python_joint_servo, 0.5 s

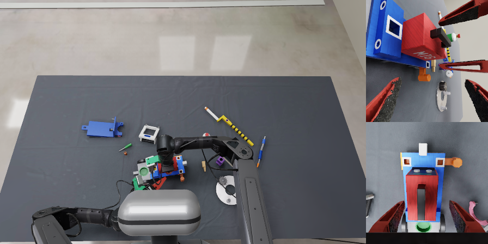R joints 29 174 -82 -13 -91 -7, 397 9 117, 1 2 -100, -98 -17 -1, 74. L joints 13 140 -36 112 64 -135, 316 44 114, 68 -61 -40, 7 -50 86, 78. Camera 65 -30 1208, 45 -3 -89, -3 -100 2
right.servo_j([0.510, 3.035, -1.429, -0.223, -1.586, -0.120])
right.gripper.move(0.074)
left.servo_j([0.221, 2.447, -0.632, 1.950, 1.126, -2.357])
left.gripper.move(0.078)

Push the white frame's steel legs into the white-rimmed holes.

right.servo_j([0.539, 2.868, -1.264, -0.213, -1.499, -0.072])
right.gripper.move(0.075)
left.servo_j([0.185, 2.447, -0.573, 1.900, 1.207, -2.210])
left.gripper.move(0.089)
